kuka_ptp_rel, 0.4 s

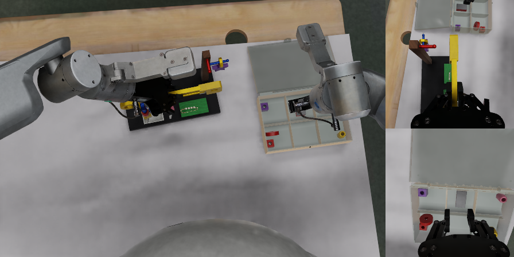R joints 62 59 -91 -105 128 39 -53, 370 -238 94, 15 5 -99, 12 -99 -4, 28. L joints -89 43 113 -102 -64 27 -26, 390 22 198, 6 -61 -79, -99 -11 1, 8. Camera 133 11 1190, 19 -2 -98, -8 -100 0

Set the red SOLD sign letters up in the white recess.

R: PTP_REL {A1 0.31, A2 -3.13, A3 -0.34, A4 3.42, A5 5.18, A6 -1.56, A7 -5.54}
R: GRIP(28.4)
L: PTP_REL {A1 -1.12, A2 -1.68, A3 0.17, A4 0.12, A5 -0.53, A6 3.90, A7 1.17}
L: GRIP(0.0)
